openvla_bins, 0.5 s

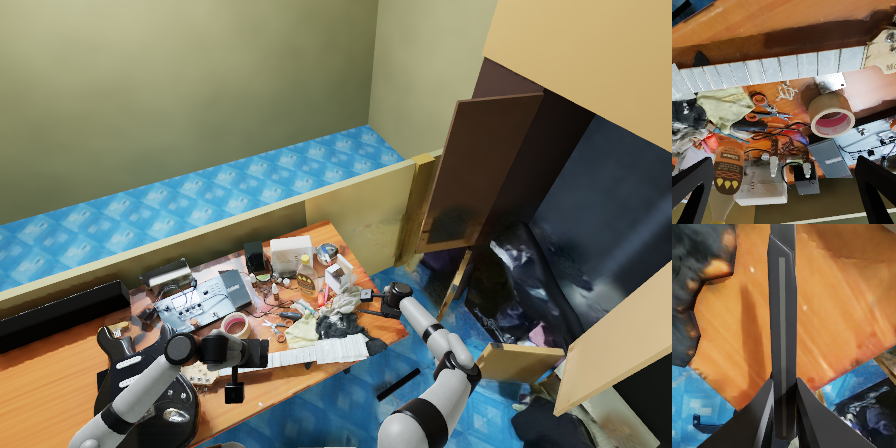R 183 320 1237, -8 69 72, 17 -70 69, 13. L -239 350 927, -2 41 91, -100 1 -3, 89. Camera 1179, 1 -68 -73

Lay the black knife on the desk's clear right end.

133 137 139 129 155 141 0 128 128 128 128 128 128 252
